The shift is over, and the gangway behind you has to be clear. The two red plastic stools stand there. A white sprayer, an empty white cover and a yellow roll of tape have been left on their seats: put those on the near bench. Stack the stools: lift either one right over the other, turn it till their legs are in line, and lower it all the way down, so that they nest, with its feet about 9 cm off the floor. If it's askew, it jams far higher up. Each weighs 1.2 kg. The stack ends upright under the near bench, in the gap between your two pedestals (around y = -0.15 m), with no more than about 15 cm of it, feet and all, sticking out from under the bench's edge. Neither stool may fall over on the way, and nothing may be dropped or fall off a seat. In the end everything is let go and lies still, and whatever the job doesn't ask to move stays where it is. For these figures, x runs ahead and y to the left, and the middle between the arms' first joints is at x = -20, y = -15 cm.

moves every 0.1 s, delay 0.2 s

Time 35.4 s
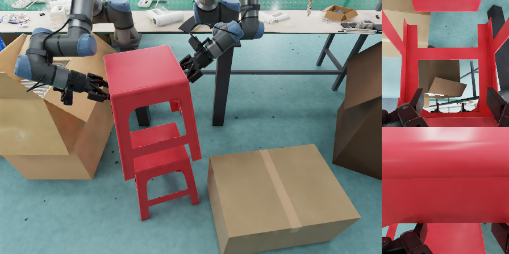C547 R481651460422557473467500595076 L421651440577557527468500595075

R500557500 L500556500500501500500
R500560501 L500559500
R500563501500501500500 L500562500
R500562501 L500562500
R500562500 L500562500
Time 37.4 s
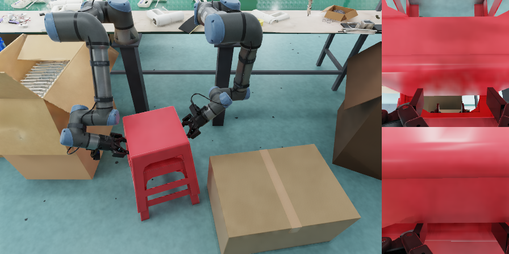C547 R482740460423558474468500595076 L421741440578557526468500595075

R512510505 L487509495
R512510505 L487509495
R511509505 L488508495
R511509505 L489508496
R507507504 L492506497
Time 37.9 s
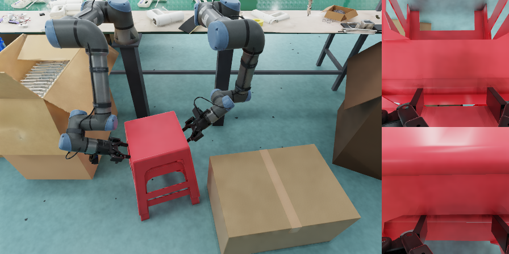C547 R486746461423558474468500595076 L417747438578557526468500595075

R503504503 L495503499
R500501502
hold
hold
hold
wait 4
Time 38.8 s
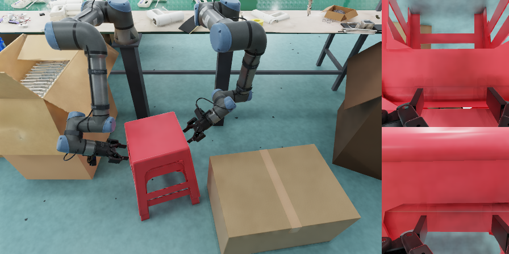C547 R488748462423558474468500595076 L414748437578557526468500595075

R506493497500501499500 L496495500500500501500
R512487494500503499500 L492490500499500503500
R519480478501508496500 L489487504497500510500
R521479464502513493500 L489487507495500515500
R523476446501518489500 L491489511494500519506
R524477441501520488500 L492489511493500519506
R521477435500523487500 L493491512493501520508
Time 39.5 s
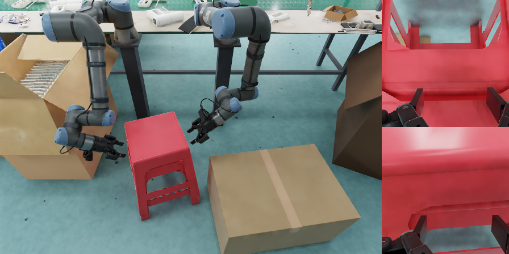C547 R495741454424563484479499598076 L410745439569568523469499595075

R519478435500525486500 L493490512493501520500
R506481437498530483506 L494492512494501519505
R496486442496533482506 L494492511494500519500
R479494453494536482507 L495494509495500515500
R472500462493536483500 L497494507496500512500
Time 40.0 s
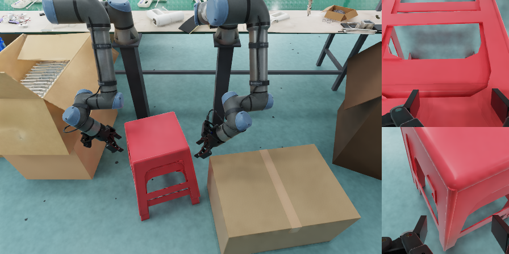C547 R502731425439579511518500598079 L406741445545588515470500595085

R461506472491536484500 L499497504498500506500
R456509477489535485500 L501498501
R451512484488536487500
R450513485488536488500
R453515492490533492500
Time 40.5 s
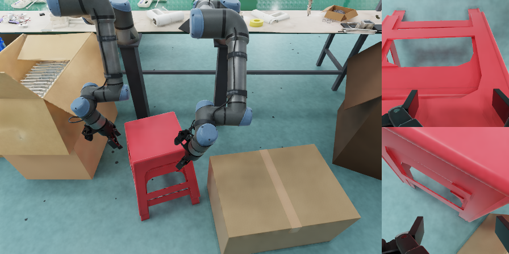C547 R487732410473593524568501573083 L405739447533594511470500595086

R457517496491529494500
R468516503495522498500
R475515505497516499500
R488509505500508500500
R494506503500503499500
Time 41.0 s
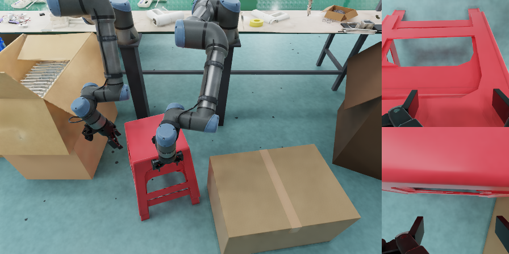C547 R469737407493598518594500535083 L405739447533594511470500595086

R500502501
R500503501
R499502501
hold
R500502501
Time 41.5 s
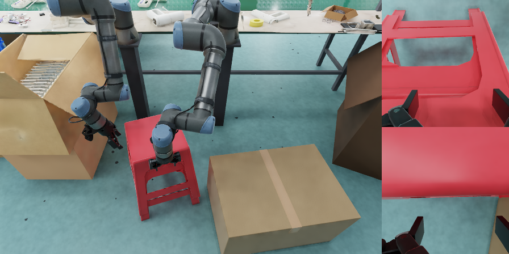C547 R467739408494598518595500531083 L405739447533594511470500595086

R500502501
hold
hold
hold
hold
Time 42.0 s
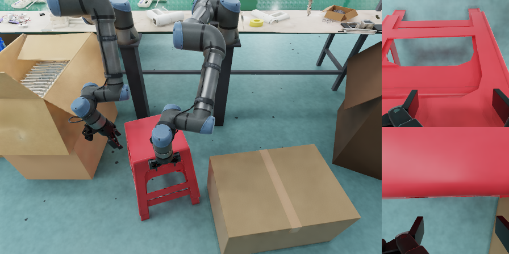C547 R466739408494598518595500531083 L405739447533594511470500595086

R498500506 L506500502500500499500
R496500513 L513500505
R494499516 L517500506
R494495513 L515500507501500499500
R497496512 L510500510
R499496514500502501500 L507500516500501499500
R501496519500503501500 L507500525500503500500
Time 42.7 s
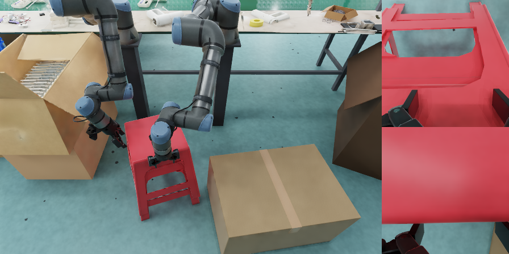C547 R465740413495598518595499531083 L411739449534593511470500595086

R501496523501505501500 L508499531500504500500
R502496528501504500500 L510499536500505500500
R502496528501505500500 L511498538500504500500
R504496530500505500500 L512499539500505500500
R504496529500505501500 L512499539501505500500
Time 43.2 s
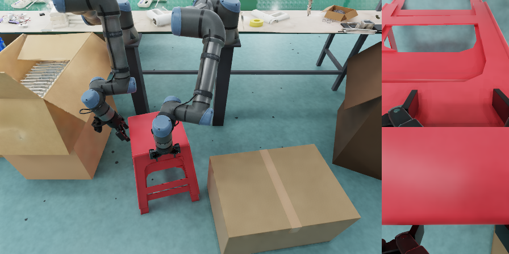C547 R466739423495598519597500526083 L414739461535593509474500597086

R504496530500505500500 L512500539500505499500
R504497530501505500500 L512500539500504499500
R504498530501505500500 L513500540500504499500
R505498530501505501500 L513500539501505500500
R505497530501505501500 L513500539501505500500
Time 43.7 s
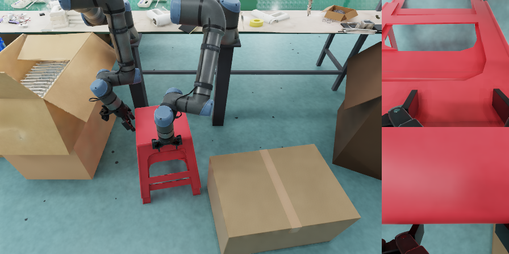C547 R468739436497598520598499519083 L419738478537593507481500598086

R505497530501505500500 L513501539500505500500
R505497530501505500500 L513501540500505500500
R506498531500505500500 L514502540500505500500
R506498531500505500500 L514501539501505500500
R506498531500505500500 L514502540501504500500
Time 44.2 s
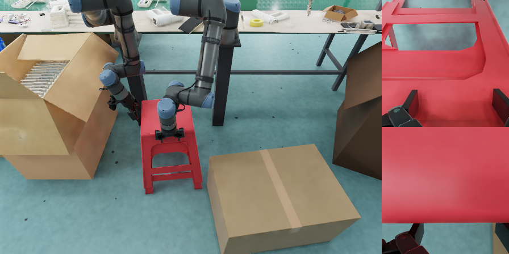C547 R471738450498598522599500511083 L426738495537593504489501599086

R506498530501505500500 L514501539501504500500
R507498531501504501500 L514502539500504500500
R507498529501504500500 L514501536500505500500
R507498527501504500500 L513501535500504500500
R505498521500504500500 L510501528501503500500
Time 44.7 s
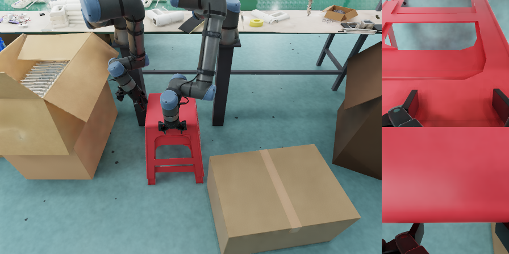C547 R474738464499597523600500504083 L432738512538592501496500600086

R504498517 L507501523501502500500
R502498509 L503501512
R500498504 L501501506
hold
hold
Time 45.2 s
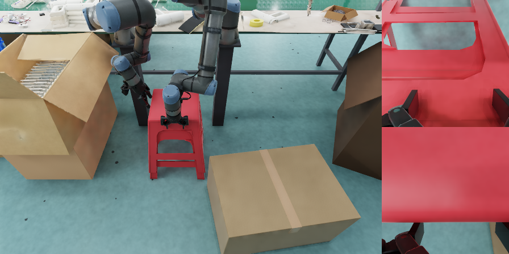C547 R476738471500597523600500500083 L437738521539592500500500600086

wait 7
R501500507501500500500 L490497501
R501499515 L481493501
R501499527502501500500 L469486500
R500498534 L466481499
R500498541503501500500 L469481498
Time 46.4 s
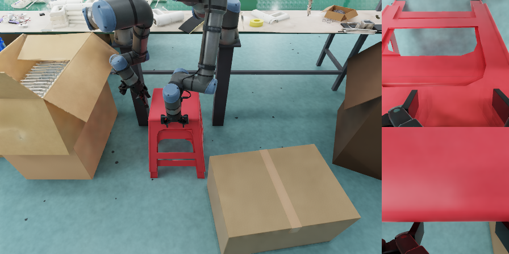C547 R476737474500597524600500500083 L432737522538593500500500600086

R500498543 L476484499
R501499544503500500500 L488491499
R501500544 L495496500
R501500544503500500500
R500501545
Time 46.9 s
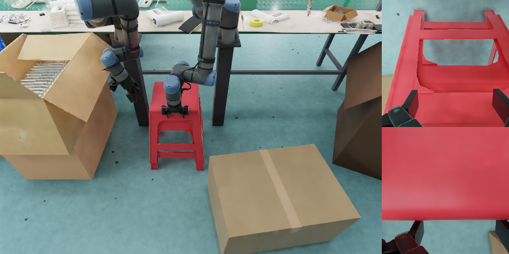C547 R476737492500596527600500499083 L421731521538592500500500600086

R500501544503500500500
R500501544
R501500544503500500500
R501500545
R501500545503500500500
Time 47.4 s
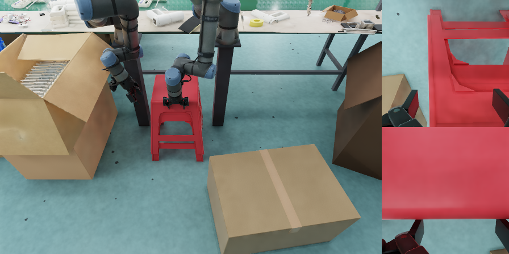C547 R476737512500595530600500499083 L421731521538592500500500600086

R500500545
R500500544503500500500
R500500544
R501501544503500500500
R501500545
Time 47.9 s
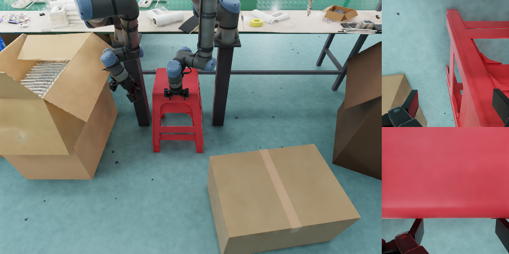C547 R476736531500594533600500499083 L421731521538592500500500600086

R501500545503500500500
R501500545
R501501544503500500500
R501501545
R501501546503500499500
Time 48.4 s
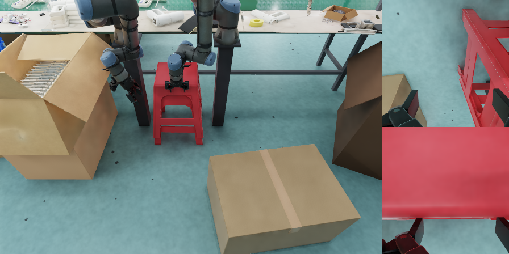C547 R476736550500593536600500499083 L421731521538592500500500600086

R502501546
R502501545503500499500
R502501545503500500500
R501501546503500500500
R501501546503500500500
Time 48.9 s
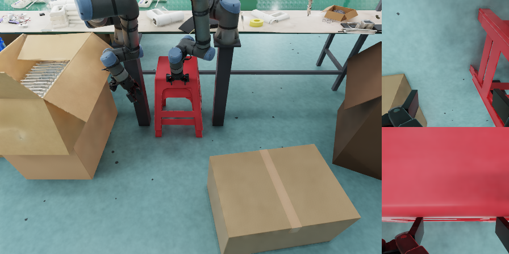C547 R476736570500592539600500500083 L421731521538592500500500600086

R502501546
R502501545503500500500
R502501545
R501500545503500500500
R502500545
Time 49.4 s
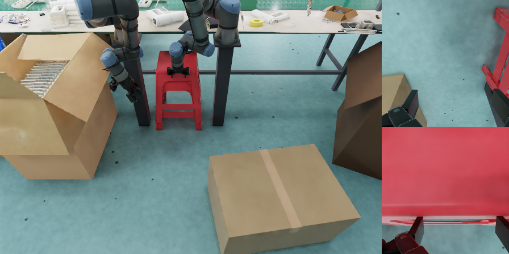C547 R477736590500591542600500500083 L421731521538592500500500600086

R502500545503500499500
R502501543
R502500541503500499500
R502500533
R502500527
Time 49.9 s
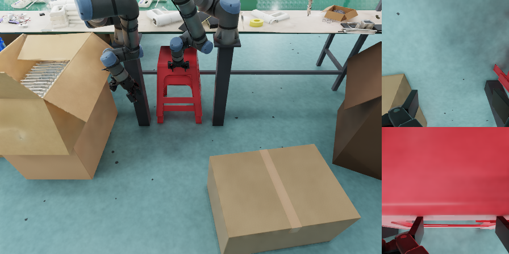C547 R477736609500589545600500500083 L421731521538592500500500600086

R501501514
R502501508
hold
hold
R501499491
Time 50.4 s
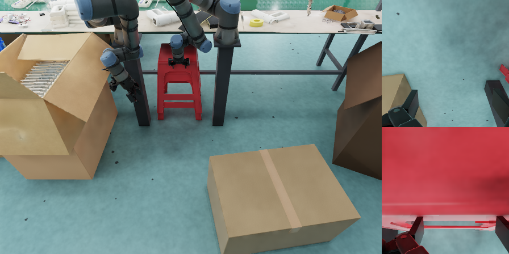C547 R477736617500589546600500500083 L421731521538592500500500600086

R501497481
R501490465
R501485458
R500479455
R501477458
R500479467
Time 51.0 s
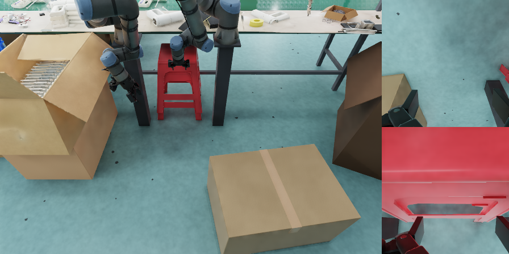C547 R477732605501589547600499500083 L421731521538592500500500600086

R500483473
R500492487
R499497493
hold
hold
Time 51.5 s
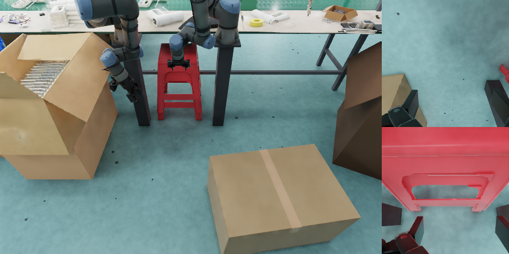C547 R478725594501589546600499500083 L421731521538592500500500600086

hold
hold
hold
hold
hold
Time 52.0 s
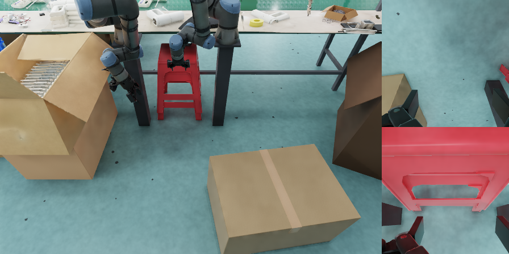C547 R477725593501589546600500500083 L421731521538592500500500600086

hold
hold
hold
hold
hold
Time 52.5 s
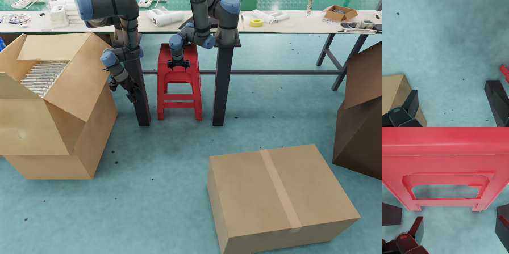C547 R477725593501589546600499500083 L421731521538592500500500600086

hold
hold
hold
hold
hold
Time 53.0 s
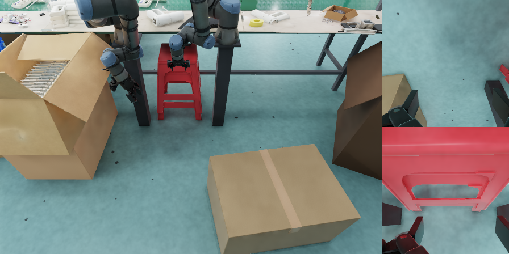C547 R477725593501589546600499500083 L421731521538592500500500600086

done
